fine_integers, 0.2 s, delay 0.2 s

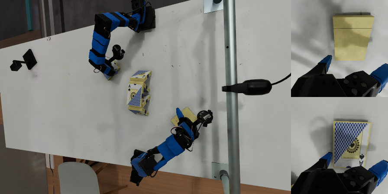R 155 -110 20, 7 9 -99, 68 -73 -2, 85. L -214 109 38, -11 -10 -99, 67 -74 0, 84. Camera -251 -32 645, 36 7 -93, -93 -1 -36
15505,-10982,1988,-28643,-11221,-1556,8467,-21402,10939,3850,28724,11138,-2188,8415

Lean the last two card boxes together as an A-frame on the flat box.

15290,-10865,1989,-28602,-11337,-1534,8530,-21478,10862,4144,28727,11125,-2189,8530
